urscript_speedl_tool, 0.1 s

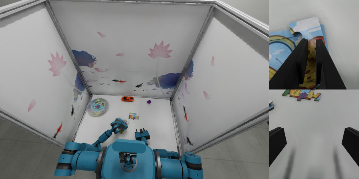R 80 1235 452, -13 63 77, 99 -1 17, 72. L -94 1267 534, 32 88 36, 74 1 -68, 10. Camera 1294, 1 76 65, 100 -1 0

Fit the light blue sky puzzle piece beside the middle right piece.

speedl(in_tool([0.000, 0.000, 0.000, 0.00, 0.00, 0.00]), a=5) # right
rq_move(0) # right
speedl(in_tool([0.057, 0.010, 0.019, 0.06, 0.02, -0.16]), a=5) # left
rq_move(237) # left
